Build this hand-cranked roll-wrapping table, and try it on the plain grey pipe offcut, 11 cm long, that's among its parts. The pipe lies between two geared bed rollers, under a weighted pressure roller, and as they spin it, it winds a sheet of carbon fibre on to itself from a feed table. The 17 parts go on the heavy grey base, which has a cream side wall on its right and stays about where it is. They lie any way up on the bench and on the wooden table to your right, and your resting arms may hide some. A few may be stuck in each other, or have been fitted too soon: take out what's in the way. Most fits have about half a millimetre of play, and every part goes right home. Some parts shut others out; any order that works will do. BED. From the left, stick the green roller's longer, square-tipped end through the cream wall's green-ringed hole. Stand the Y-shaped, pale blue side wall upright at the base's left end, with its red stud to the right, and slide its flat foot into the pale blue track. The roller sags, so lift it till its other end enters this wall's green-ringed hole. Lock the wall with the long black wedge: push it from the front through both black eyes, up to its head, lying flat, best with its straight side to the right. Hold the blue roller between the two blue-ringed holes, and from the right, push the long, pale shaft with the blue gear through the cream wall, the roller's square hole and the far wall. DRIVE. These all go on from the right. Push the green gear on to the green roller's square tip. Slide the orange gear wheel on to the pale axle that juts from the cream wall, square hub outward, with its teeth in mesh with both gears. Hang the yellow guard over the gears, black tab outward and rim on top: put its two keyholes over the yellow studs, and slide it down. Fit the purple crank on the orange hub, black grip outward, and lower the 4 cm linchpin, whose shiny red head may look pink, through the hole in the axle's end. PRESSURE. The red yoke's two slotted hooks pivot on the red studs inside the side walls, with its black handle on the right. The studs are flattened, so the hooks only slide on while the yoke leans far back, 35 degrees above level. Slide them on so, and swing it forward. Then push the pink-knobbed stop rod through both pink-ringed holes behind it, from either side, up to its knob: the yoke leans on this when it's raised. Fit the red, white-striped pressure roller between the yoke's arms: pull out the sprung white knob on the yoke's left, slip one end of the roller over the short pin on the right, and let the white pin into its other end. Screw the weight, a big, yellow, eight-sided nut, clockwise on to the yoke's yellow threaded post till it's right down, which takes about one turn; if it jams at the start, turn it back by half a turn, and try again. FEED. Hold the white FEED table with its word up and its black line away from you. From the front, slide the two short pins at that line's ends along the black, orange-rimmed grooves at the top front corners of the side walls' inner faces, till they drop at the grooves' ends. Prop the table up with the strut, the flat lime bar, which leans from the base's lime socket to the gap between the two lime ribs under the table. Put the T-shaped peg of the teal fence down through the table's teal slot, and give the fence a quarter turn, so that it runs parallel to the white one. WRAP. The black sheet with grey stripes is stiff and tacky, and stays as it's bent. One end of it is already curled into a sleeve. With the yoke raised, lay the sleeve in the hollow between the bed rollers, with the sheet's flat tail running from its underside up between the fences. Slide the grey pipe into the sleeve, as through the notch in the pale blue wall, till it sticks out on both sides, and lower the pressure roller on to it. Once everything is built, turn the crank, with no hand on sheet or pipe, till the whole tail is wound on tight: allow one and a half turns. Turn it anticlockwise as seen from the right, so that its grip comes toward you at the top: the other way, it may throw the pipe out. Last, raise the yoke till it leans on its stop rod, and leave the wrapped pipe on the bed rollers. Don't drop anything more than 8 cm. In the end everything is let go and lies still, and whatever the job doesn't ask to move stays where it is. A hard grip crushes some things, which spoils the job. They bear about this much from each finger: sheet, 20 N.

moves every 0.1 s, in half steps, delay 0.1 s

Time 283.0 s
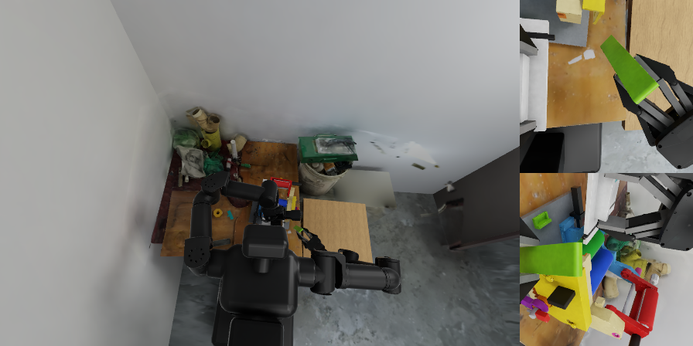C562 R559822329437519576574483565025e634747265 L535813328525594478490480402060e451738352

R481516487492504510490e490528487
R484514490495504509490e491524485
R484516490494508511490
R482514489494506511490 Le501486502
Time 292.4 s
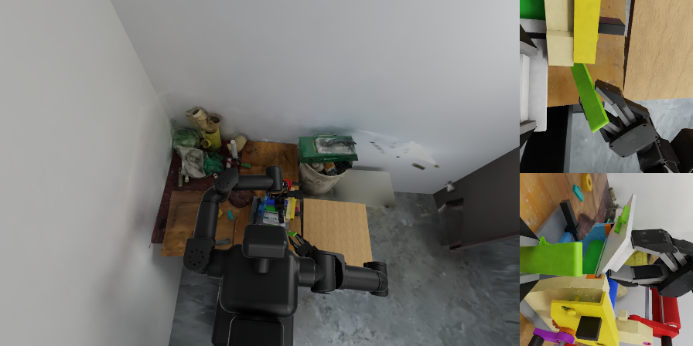C562 R552829326440516579580502560025e628761263 L538811342516579441488442419060e463732351

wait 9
R483496506499516498490
R467494511499530498490
R451486509499530503490
R454490510498532501490
R455490512498532501490
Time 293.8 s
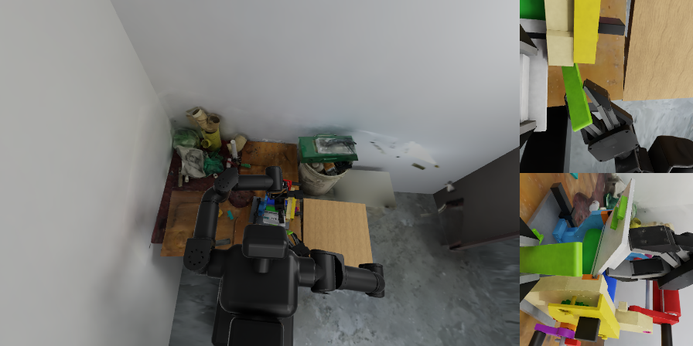C562 R545828328461518590592500540025e624766261 L538811342516579441488442419060e463732351

R454488510499532503490
R458490513501532502490
R457492516499532503490
R460496519501530502490
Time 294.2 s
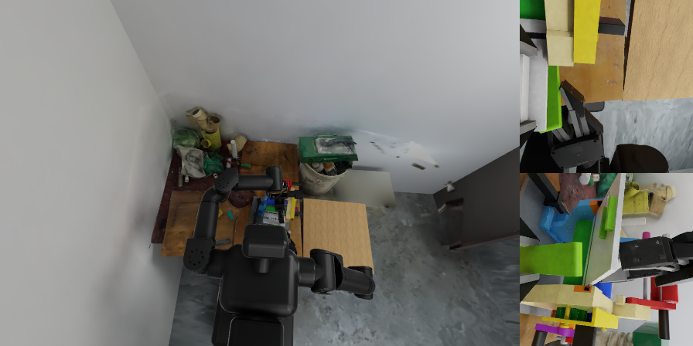C562 R537827331484519597599500516025e615776260 L538811342516579441488442419060e463732351

R463496520501528502490
R472502520501526502490
R475500518503520501490e445536477
R480502514502516499490e452528472
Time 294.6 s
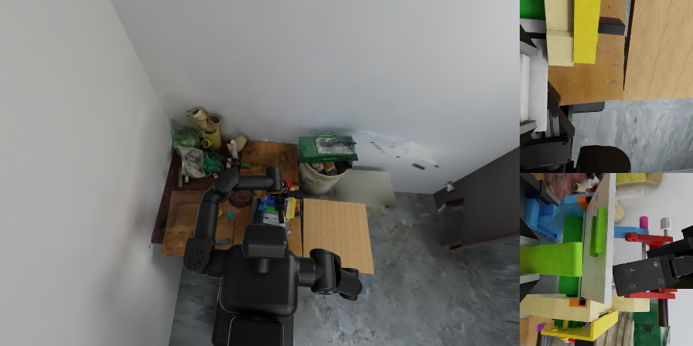C562 R530826335501517599600501498025e605785258 L538811342516579441488442419060e463732351

R494504505498510501490
R494502507500508500490
R494502507500510500490
R488500508500510500490e467514480
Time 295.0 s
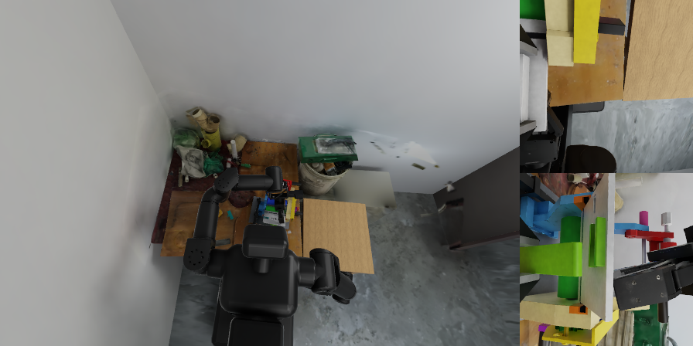C562 R528827336509518598600502491025e598789255 L538811342516579441488442419060e463732351

R491500509500510500490e466512474
R494502507500510500490
R494502507500510500490
R495502504
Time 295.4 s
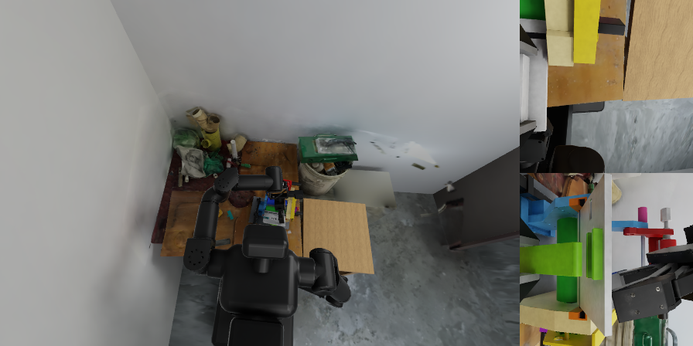C562 R527827337515517597599502484025e592791252 L538811342516579441488442419060e463732351

Re490502487
Re496498486
hold
hold
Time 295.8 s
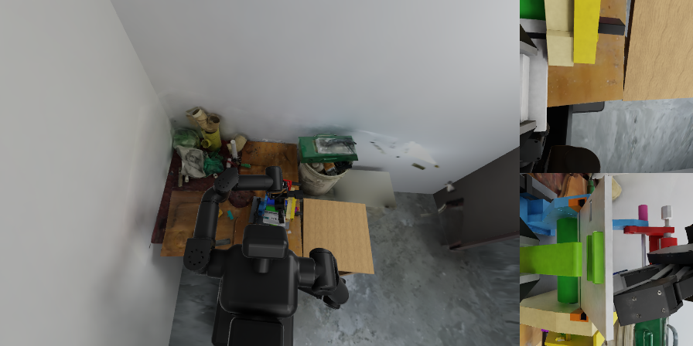C562 R526827337516518597599502483025e590792251 L538811342516579441488442419060e463732351

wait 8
R499504503501500497490
R499508503503500497490
R500508504
R500506504e485502483
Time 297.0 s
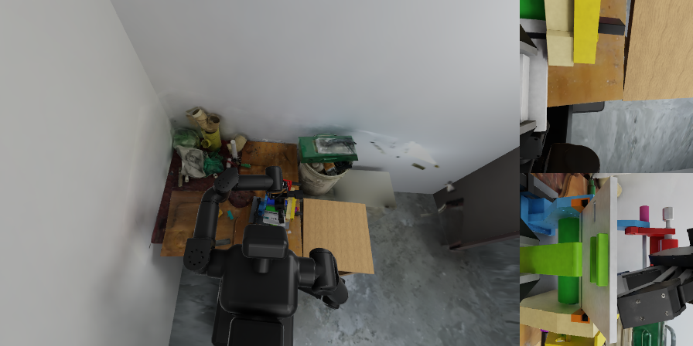C562 R526828338517516597599500483025e589792250 L538811342516579441488442419060e463732351

R500506504e484500479
R504512498
R504514498
R504512498
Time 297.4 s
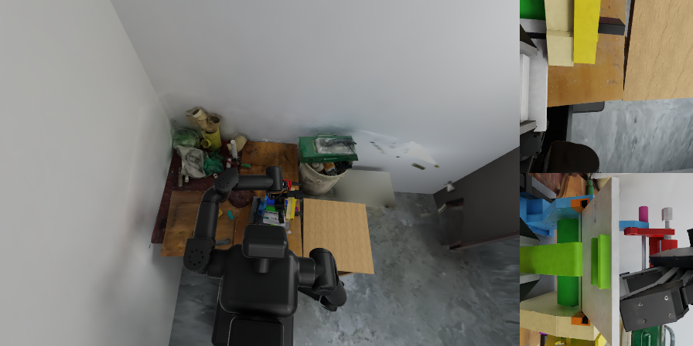C562 R526828339516515598599501483025e587793248 L538811342516579441488442419060e463732351

R504512498
R504512498
R504512498
R504512498
R504512498
R504512498
R504512498
R504512498
R504512498
R504512498
R504512498
R504512498
R502506499
R502500499
R502494499500500500490
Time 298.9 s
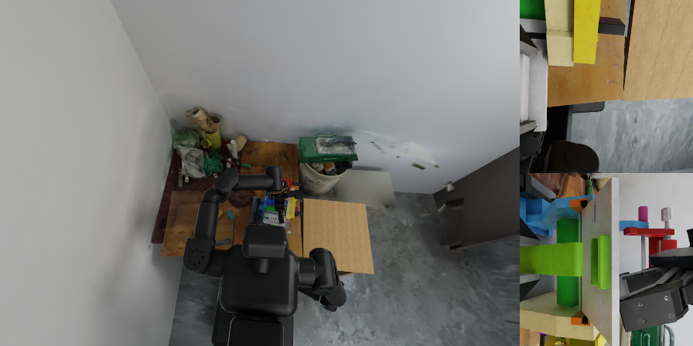C562 R526828339517515597599501483025e587793248 L538811342516579441488442419060e463732351

R502488499
R502492495e497496479
R503498488497502499490e493494475
R504504489
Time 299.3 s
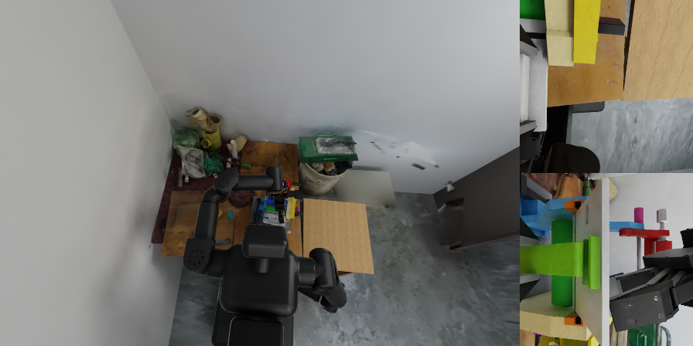C562 R526827338517515597599500483025e587792247 L538811342516579441488442419060e463732351

hold
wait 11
R501504502
R500510504502500499490
R500508504
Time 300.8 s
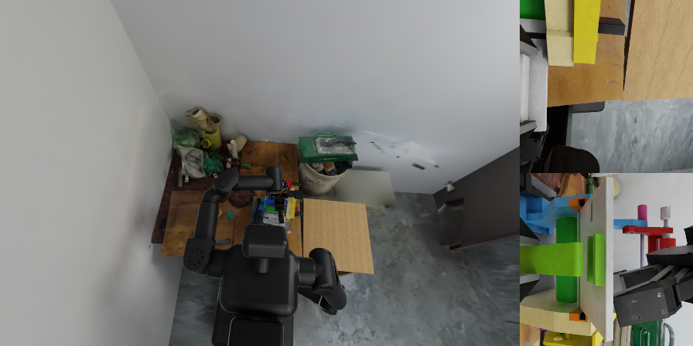C562 R526828338518516597598500482025e586792245 L538811342516579441488442419060e463732351

R500506504
R500506504
R500508504
R500508504e488502492
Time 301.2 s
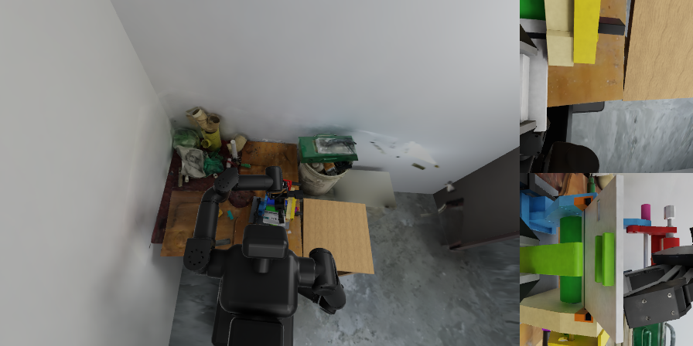C562 R526829338518515597598500482025e585792246 L538811342516579441488442419060e463732351

R499506503e490500492
hold
hold
hold
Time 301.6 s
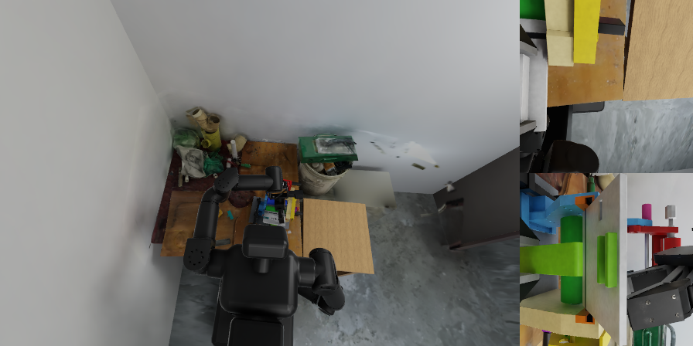C562 R526830339517515597598500482025e584792245 L538811342516579441488442419060e462733352

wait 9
L499506498510500498490
L500510496520500495490
L500510496524500495490
L500510496524502495490
L498510496526502494490
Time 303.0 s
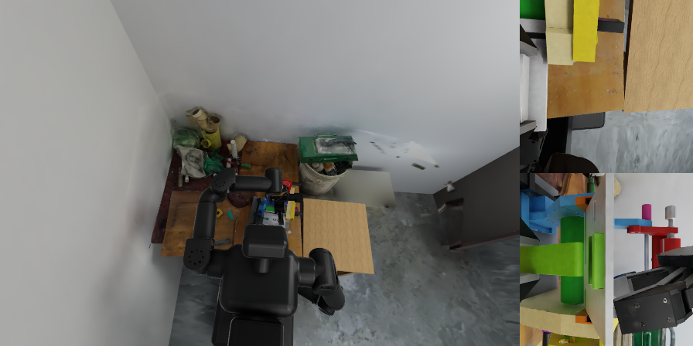C562 R526830339517515597598500482025e584792245 L538812341518587453486455412060e459733352

L499510498526500494490e476524500
L500506500514498496490e486522498
hold
hold
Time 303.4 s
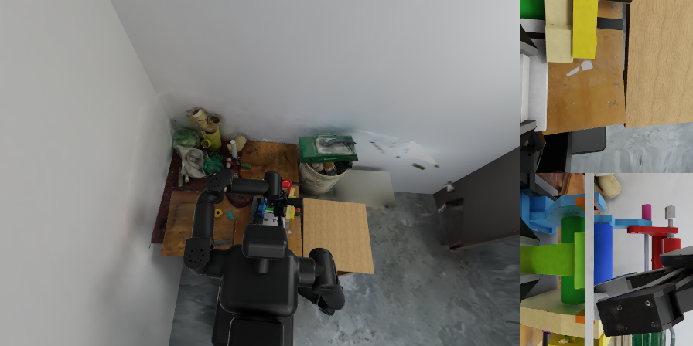C562 R526830339517515597598500482025e584792245 L538814340520591463485465407060e456736352

hold
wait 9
R500500500500500500514 L499500503500500500514
R500500500500500500513 L501500502500500500512
R500498500500500500510 L500500500500500500510
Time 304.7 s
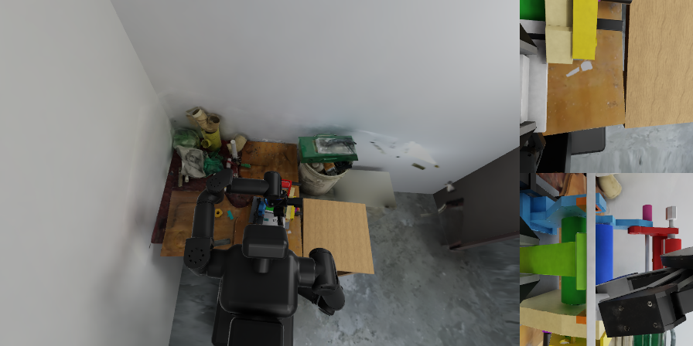C562 R526830338517515597598500483035e584792245 L538814342521591464485466407070e456736352

L498498492
L498498492
L499500494
L500500496
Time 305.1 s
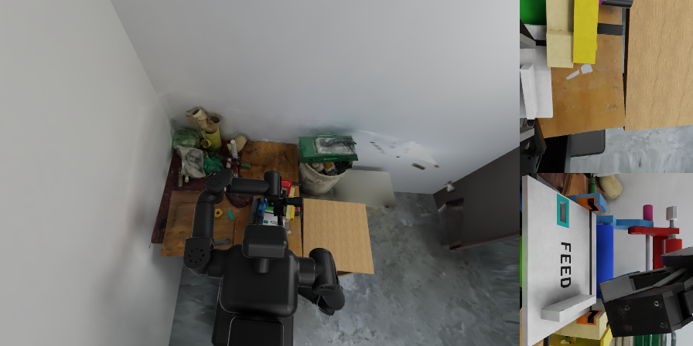C562 R526830339517515597598500483037e584792245 L538814341521591464485466407071e456735352

L500500496
R497496479 L493472508
R493494461 L485446520
R495498469 L493458523
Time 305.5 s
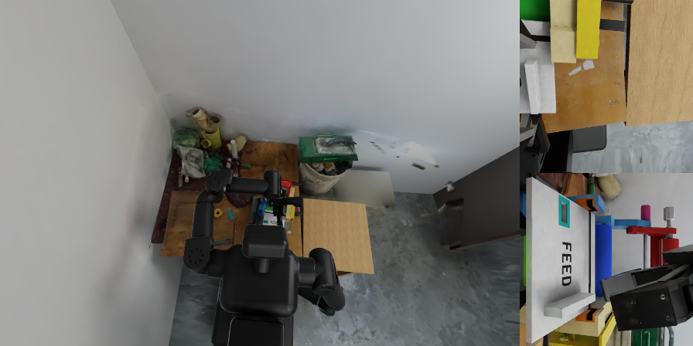C562 R525829335517515597598500482037e585792244 L536809342520590462485465408071e454734352

R495498476 L473482522503496503500
R495494469 L445492523506492508500
R494496468e490490469 L446492527508492507500
R523490487497490497500e535476475 L448496520507492506500
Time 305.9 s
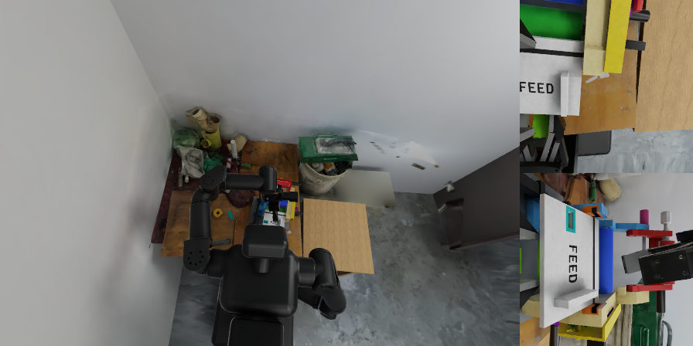C562 R524828329517514598599500483037e588789241 L528806347518592466490468406071e448729353

R554484506492482497500 L437502521510490507500e455476499
R570478514493478494500 L431506523509490509500e452472496
R544482508497488497500 L456504518508494507500
R543484507496488495500 L456504514505492506508
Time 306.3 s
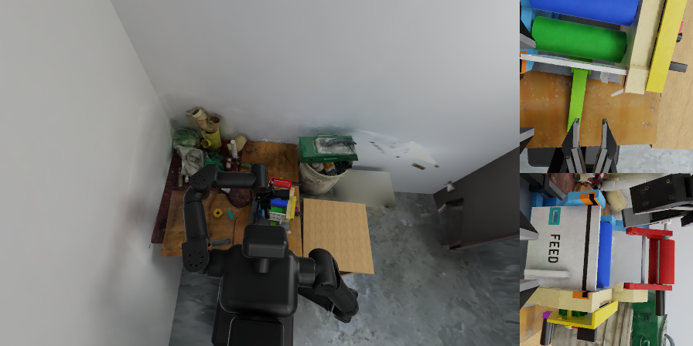C562 R534825331505519598600497495037e602781240 L516807351515595473498473404071e439726352

R553482509493480494500 L441504516506490508508
R568476514495478494500 L429504522508486507505e451478490
R542484509497486497500 L457504511504492505500e471472494
R541484507496486495500 L456514514505492506500
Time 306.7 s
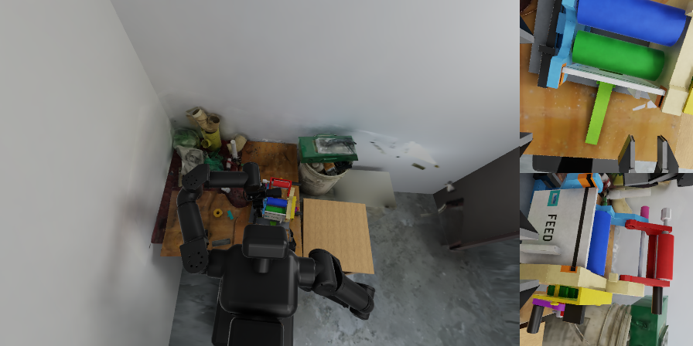C562 R544822332493523597599494508037e616770244 L505808354513597477506476403079e432724351

R554480508493480494500 L445524515506488508500
R568474514495476494500 L432530516506484508500
R566476514493476494500 L439540511505486506500
R566478514492478493500 L444548508505486506500e471506489
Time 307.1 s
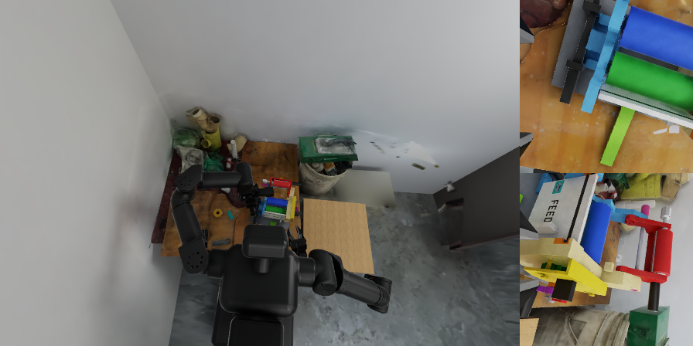C562 R556818334479529593597493524037e628755251 L494813357510598483516482403079e426724349

R565476512492478493500 L446552507503486507500e475506489
R539484508496486495500 L464530508503492505500
R539486508497484495500 L466532507504492505500
R553482509494480496500 L457542511505488506500
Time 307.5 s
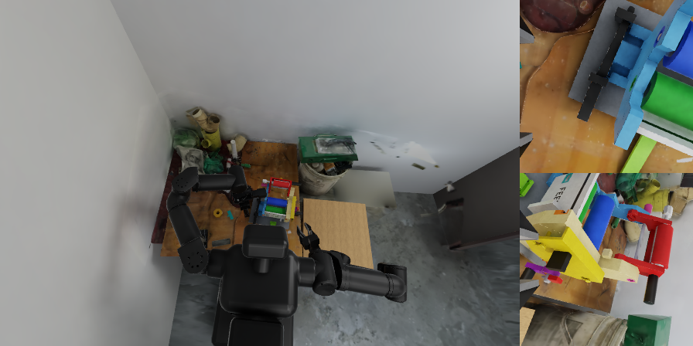C562 R565814336467534588592492537037e636737261 L486821359507599487524486404079e420727347

R570480514494478492500 L443552506503486507500
R544488508495486494500 L466532507502492504500
R545490508495486494500 L465534505503490505500
R553482509494480496500 L456542509505486506500
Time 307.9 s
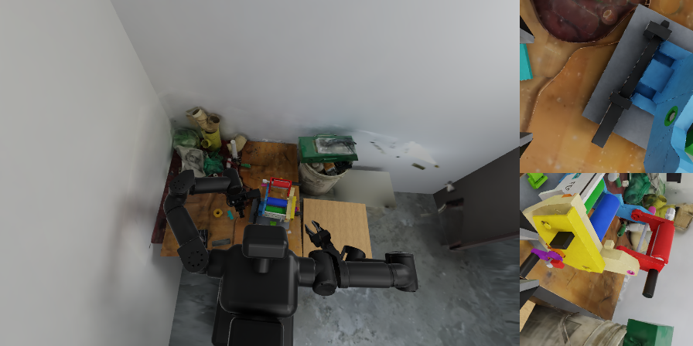C562 R576810337457539582587492549037e637722269 L477829360504599491531490406079e416730345

R570482514494478492500 L442552507505484506500
R544488508497486493500e492456535 L465532505503492503500
R545488508497486493500e490460536 L464532503502490504500
R554484506492480497500 L455542508505486506500
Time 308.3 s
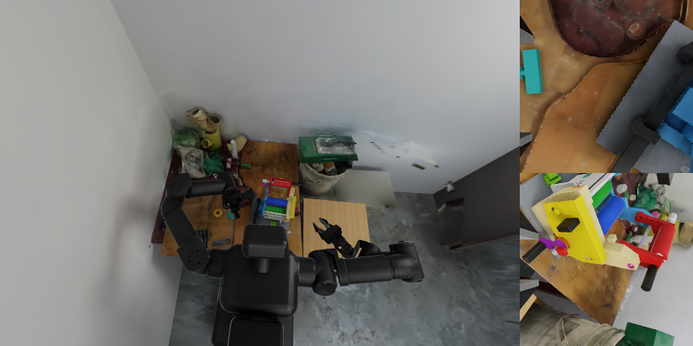C562 R586807339448543574579491561037e636711276 L469836362502600494539493408079e412734342

R568482514492478493500 L439552506506484508500
R541490507495488494500 L463532502502490504500
R538492511495482494500 L486512502
R541490512491474495500 L500502504
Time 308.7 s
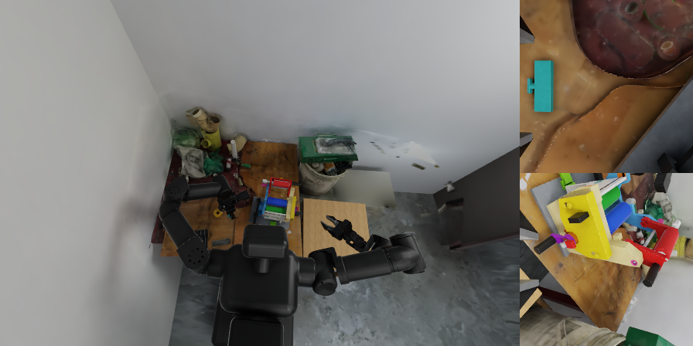C562 R595804340439549563569493572037e634705282 L461843362499600496546497411079e409737340

R542488518496482491500
R525494517494478492500
R519496518490470493500
R517496518495480494500
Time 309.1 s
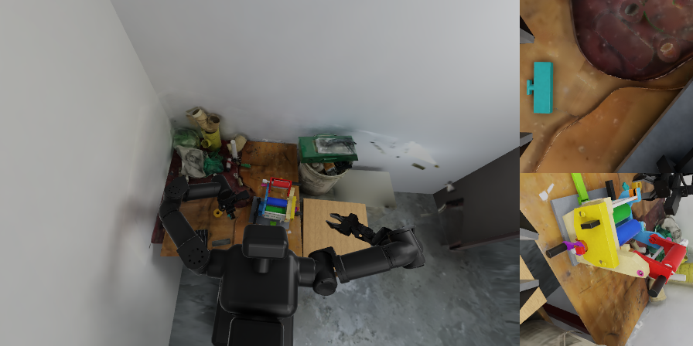C562 R601802343432555548554495584037e632703286 L461843362499600496546497411079e410737340

R510500517496482495500
R505502515491478495500e501508506
R507500521493480494500
R503496516499490498500
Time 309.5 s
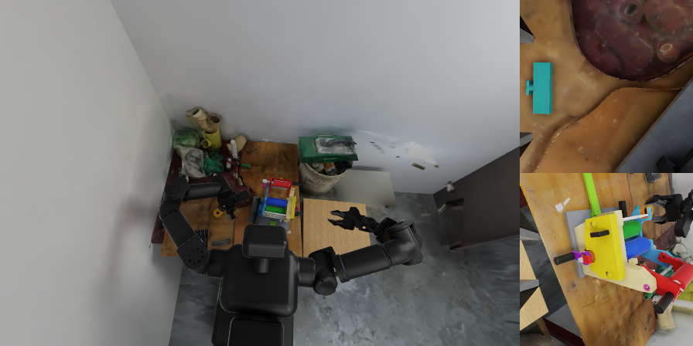C562 R603803346427560534541498591037e632703288 L461843363499600496546497411079e410737340

R504500514499492498500
R502502510497488497500
R504500514497486497500
R503500512496486495500
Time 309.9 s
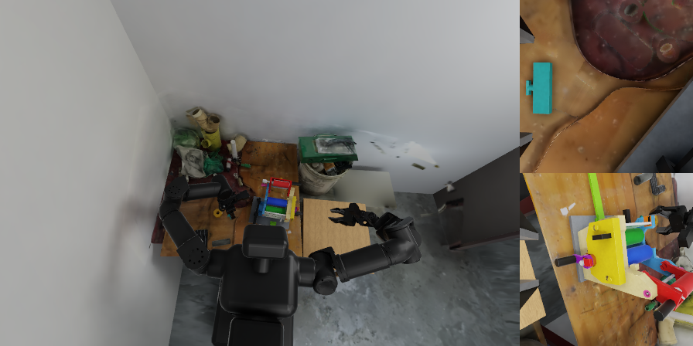C562 R603803348426561527533499594037e631705290 L461843363499600496546497411079e410737340

R504500514496488495500
R502500510497492499500
R503500505
hold
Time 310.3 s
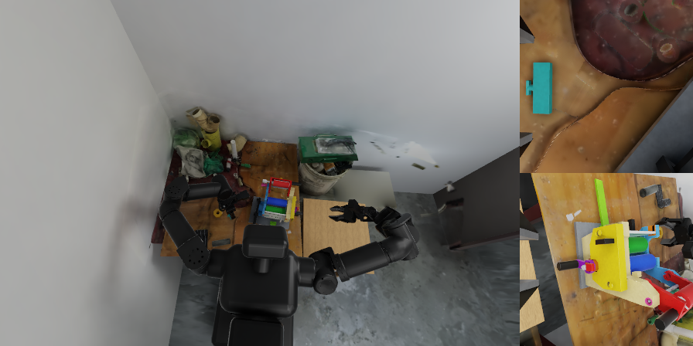C562 R604803349425563521528501596037e631705292 L461843363499600496546497411079e410737340

hold
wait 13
L498518496504500500500
L496532495
L493536490502502499500
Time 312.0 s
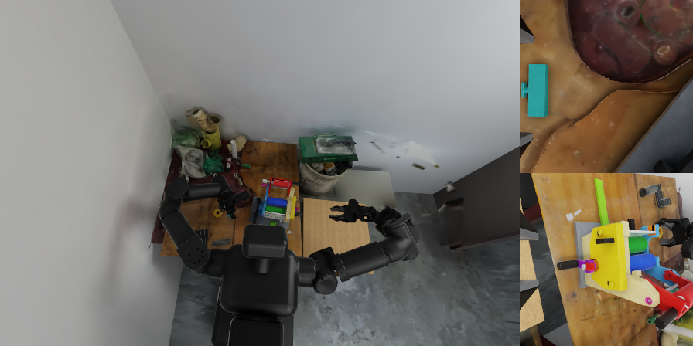C562 R604803349425563521528501596037e631706292 L462846363499600498546499411079e409738340

L493528494504500498500
L495518494
L495516494
L497514499
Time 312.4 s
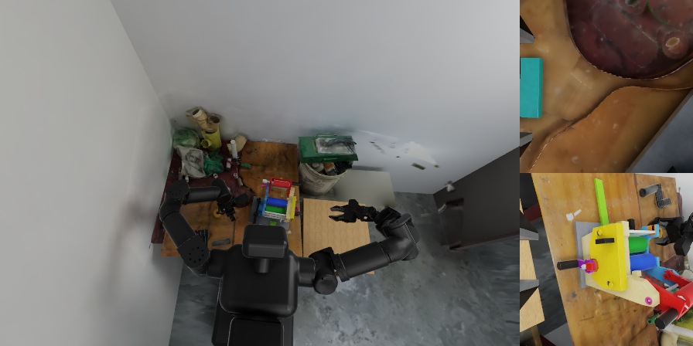C562 R604803349425563521528501596037e631706292 L461850362500600500546500411079e409741339

L497514499
L499512498
L498512496
L499512498
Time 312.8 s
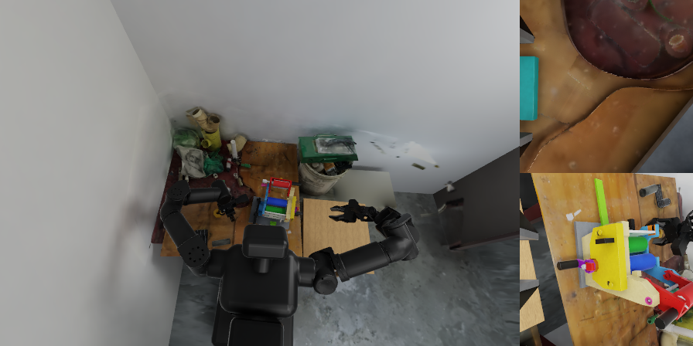C562 R604803349425563521528501596037e631706292 L461853362500600500546500411079e410742339

L497510499
L497506499500500500464
L499502498500500500464
L499502498500500500475
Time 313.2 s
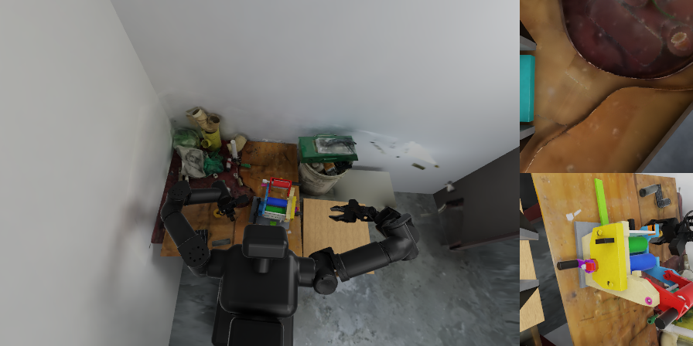C562 R604803349425563521528501596037e631706292 L461854362500600500546500411059e410742339

L499502498500500500484
L499502498500500500484
L497502499501500502484
hold
hold
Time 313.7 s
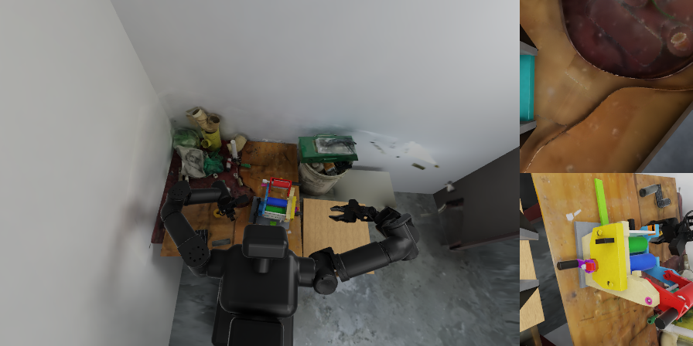C562 R604803349425563521528501596037e631706292 L461854362500600500546500411059e410742339

hold
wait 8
R473490504513490499488 L501476497
R449478508525478497488 L504450498500500500490
R443472511526476499492 L522434510503500492490
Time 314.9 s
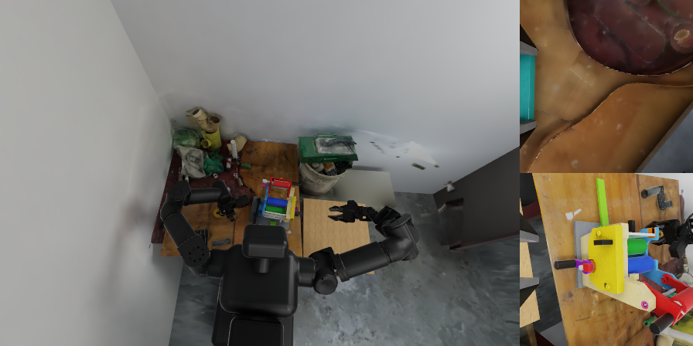C562 R599801350424562521521492598027e631706292 L461850361499600499546500411059e409741339

R451476514522478501500 L535434514505500487490
R459480510518482501500 L536442510506498489490
R460482508518482501500 L537442509508498488490
R457482507520480500500e505506491 L541438507507500486490e483492488
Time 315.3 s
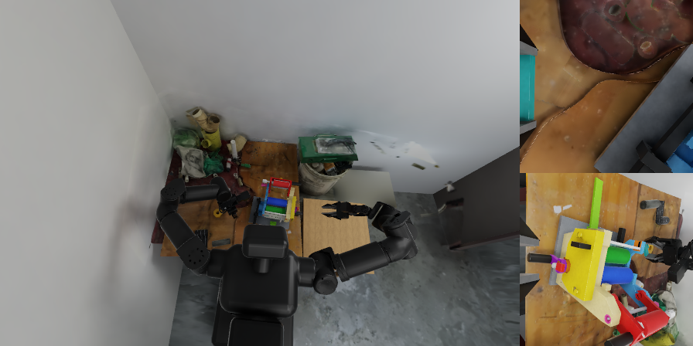C562 R590797352422560519506478597026e631705293 L468838362508600503547499412059e406736337

R456480509520482500500e506506489 L540436510507500486490e484494490
R457478511520484500500 L541438507507498486490
R457476511520482500500 L541436507507498486490
R458480509520482500500 L540436510508500488490
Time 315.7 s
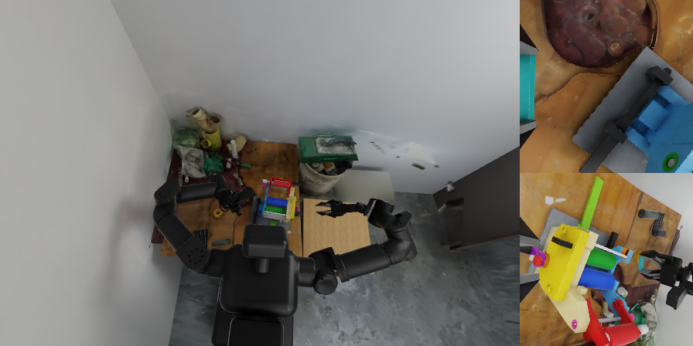C562 R582793354420558517493464593026e631706292 L476826363517598506547497412059e403734336

R457482507520482500500 L538436511508500488490
R454480506520482500500 L539434508507500486490
R457480507518482501500 L537434509507500486490
R457482507518482501500 L539434508509500487490
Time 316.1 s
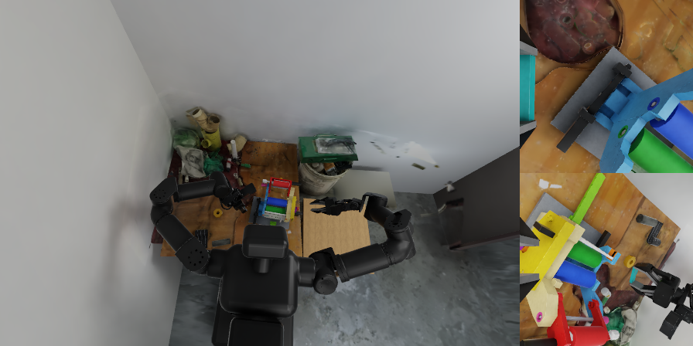C562 R573789355419556514481451585026e631706294 L484814364526596510547496412059e402731335

R455482508520480500500 L538434506511500486490e493496494
R455482508520480500500 L537436505508502485490e493500494
R456482505518480501500e498506510 L538438502507502486490
R455482503518480501500e496506511 L538436502509502487490
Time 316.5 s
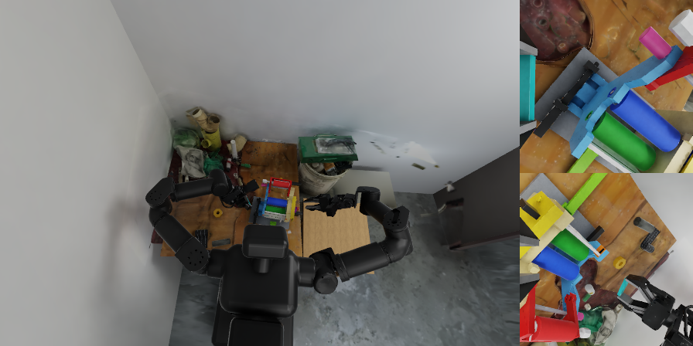C562 R565786357417555511470440574026e630707296 L492802365536592515547497412059e401729334

R457482507518482501500 L537434503511502486490
R457482507519482498500 L534432502511502486490
R454482506519480498500 L533432500511502486490
R456482505518482501500 L533434500512502488490
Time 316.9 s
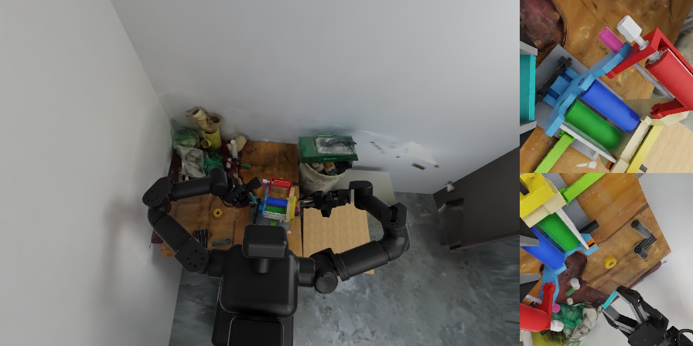C562 R556782358417555508460431561026e628707299 L499789365545587521545498411059e400726334

R456482505520482500500 L530432499512502488490
R456482505519480498500 L531428496512504488490e499496498
R456482505517480499500 L530430497512502488490e499498498
R448480507522476499500 L519460498507502492490
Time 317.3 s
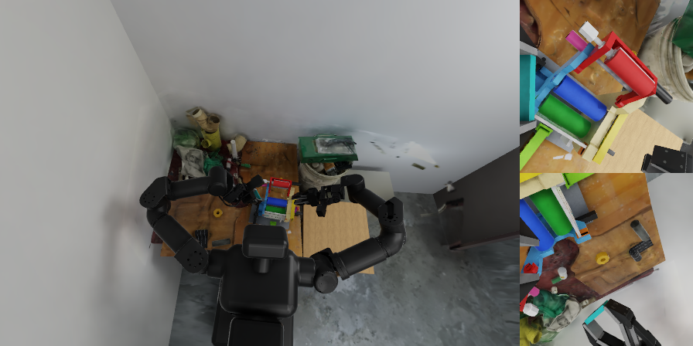C562 R548779360416554504453424545026e625705304 L505776364552581527544502410059e400724334

R440478508526474499500 L505488497
R434472511529472500500
R435474506528472498500
R435474508528472498500
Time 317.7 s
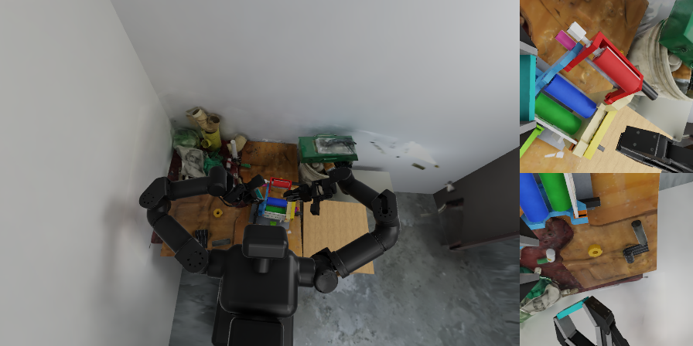C562 R536774362417555500446418519026e620703310 L506774364553580528544502410059e400724334

R435474508528470498500
R460486505517482499500
R467486504515486500500
R464488503517484499500
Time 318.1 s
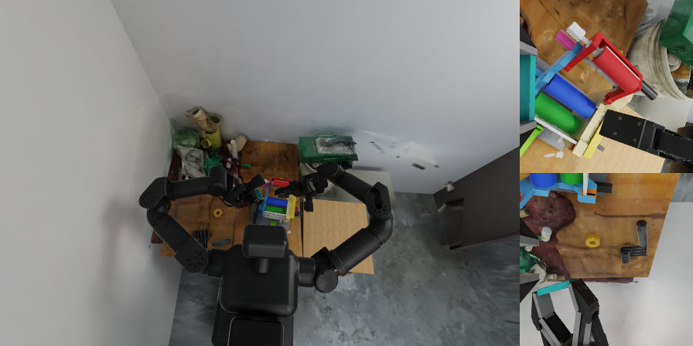C562 R527770364418556496444417498026e615700316 L506774364553580528543502410059e400724334

R457482502515482500500
R476492500509488500500
R481494502508492498500
R480496500508492498500
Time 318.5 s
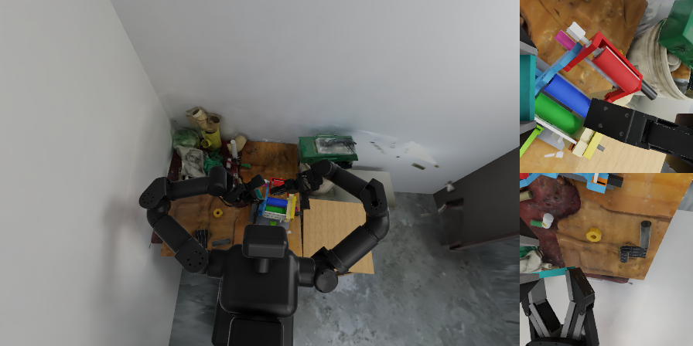C562 R521767365418557494444418486026e612699318 L506774364553580528543502410059e400724334

R478492501509490500500
R482494499506492499500
R487496500506494499500
R489498501506494499500
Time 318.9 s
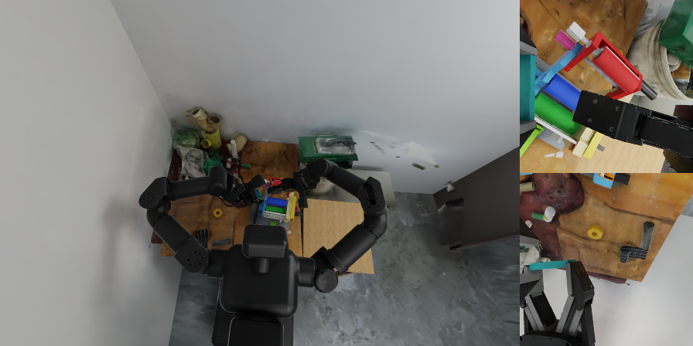C562 R518766365419558493445420479026e610698320 L506774364553580528543502410059e400724334

R488498499504494500500
R487498500504494500500
R489498501504494498500
R493498499
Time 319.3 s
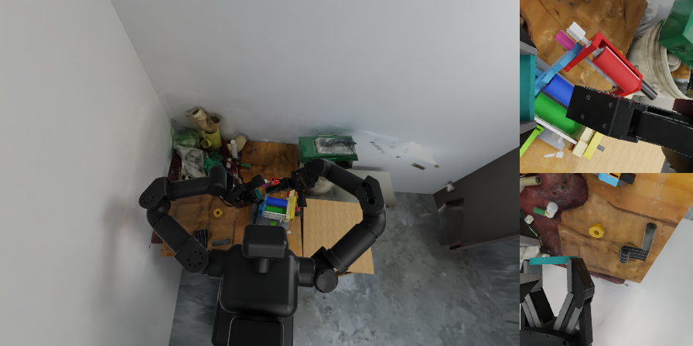C562 R516765366419558492445420474026e609698321 L506774364553580528543502410059e400724334

R497500497
hold
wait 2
R483514497501500502500
R470524496504500505500
